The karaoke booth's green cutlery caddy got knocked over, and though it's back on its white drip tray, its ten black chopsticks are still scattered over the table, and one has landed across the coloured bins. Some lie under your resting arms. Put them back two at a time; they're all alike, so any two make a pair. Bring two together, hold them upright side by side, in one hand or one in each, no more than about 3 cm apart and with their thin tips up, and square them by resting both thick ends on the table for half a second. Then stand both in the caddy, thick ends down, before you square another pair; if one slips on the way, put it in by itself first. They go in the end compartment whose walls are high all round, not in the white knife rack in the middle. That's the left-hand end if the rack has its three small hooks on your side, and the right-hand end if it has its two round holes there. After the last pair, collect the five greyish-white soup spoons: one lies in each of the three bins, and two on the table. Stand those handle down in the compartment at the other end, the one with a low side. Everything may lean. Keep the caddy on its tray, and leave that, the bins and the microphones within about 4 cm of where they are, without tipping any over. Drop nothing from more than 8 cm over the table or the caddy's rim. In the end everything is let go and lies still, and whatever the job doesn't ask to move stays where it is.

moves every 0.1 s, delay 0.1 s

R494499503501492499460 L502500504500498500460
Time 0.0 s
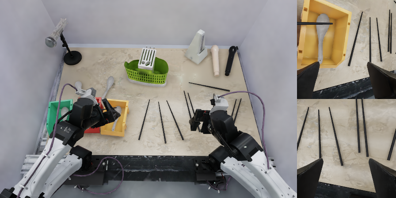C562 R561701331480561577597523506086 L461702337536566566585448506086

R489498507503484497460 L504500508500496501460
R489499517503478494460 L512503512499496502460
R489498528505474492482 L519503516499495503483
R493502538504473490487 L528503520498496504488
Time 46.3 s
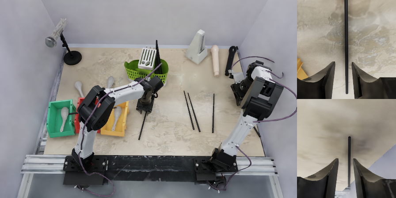C562 R631739371500600501595500530028 L498739357502599515597501476028

R502503502 L505501504
R502500501 L504499503
R501498501 L502499502
hold
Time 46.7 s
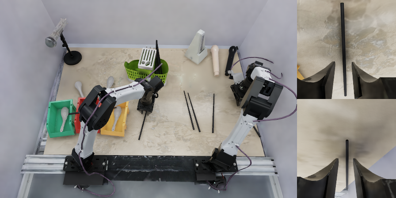C562 R632740372501600501595499531028 L500739357504599516597500476028

hold
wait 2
R500503500499501500500 L499503500499500501500
R501506500499503501500 L499507500499501502500
R501510500498503501500 L499511500498501503500
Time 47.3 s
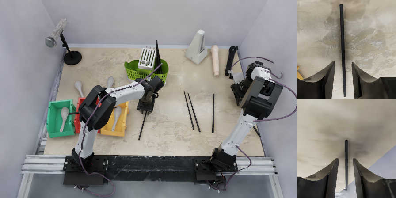C562 R632740372501600501595499531028 L500739358505599517597499476028

R500514499497502502500 L498514499497501503500
R499512498497502502500 L498511498498501503500
R499507498 L498505498
R499504498499502501472 L498503499499500501472
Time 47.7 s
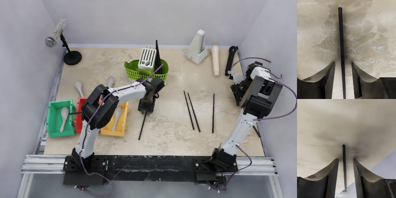C562 R633742373500600500595500531028 L500742358503599515597501476028

R498504497499502501472 L498503498499501501472
R498504497499502501482 L498503498499501501482
R498504497 L498503499499501501495
R498504497 L498503499499501501495
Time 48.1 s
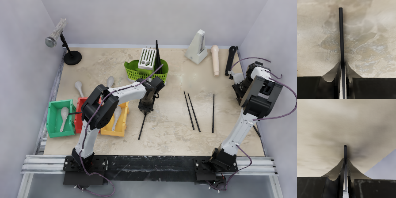C562 R633742373500600500595500531004 L500742358503599515597501476005

R498504497 L498503498499500501495
R497499495498501501496 L496498497498500502495
R496493493497501502496 L495493495498500503495
R493481493497501503496 L495480495498501503495
R491468494498500504496 L495468495
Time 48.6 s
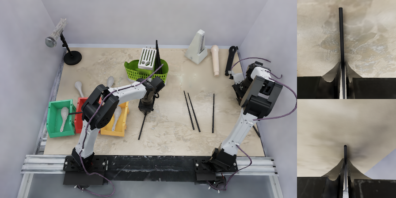C562 R633742372500600499596500529004 L500741358502599514597501476005

R483453499503499506496 L499453499503502499495
R474443504508498509496 L502443501507504496495
R461436506513496512496 L508437504513506492495
R451432510518495514496 L514431509518508488495
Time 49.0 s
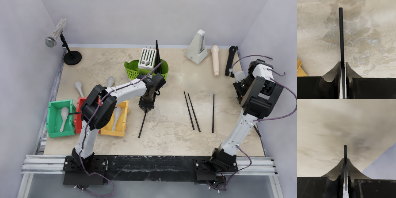C562 R629733372494600501595506529004 L501732358504599516597500474005

R443434511521494515496 L517432513522509485495
R435439509521493517496 L518437517524509484495
R430446505520492518496 L517443518526509483495
R429450503520492519496 L514449516526509483495
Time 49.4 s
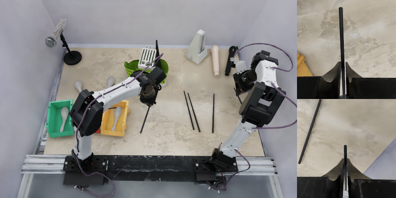C562 R616715376482596521593509535004 L507715361521592532593491465005

R434454502518493518496 L510457514524509485495
R440457503518493517496 L509460515524508486495
R446459506517494515496 L509462515523507487495
R449461506517494514496 L508464514522507487495
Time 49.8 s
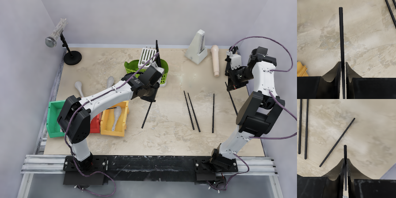C562 R601704376468589533589516542004 L509707363535582545589486456005

R450461507518494514496 L507463514522507487495
R449459507519494514496 L507462514522507486495
R450458507520494514496 L506460514522507486495
R450456508520494513496 L506459514522507485495
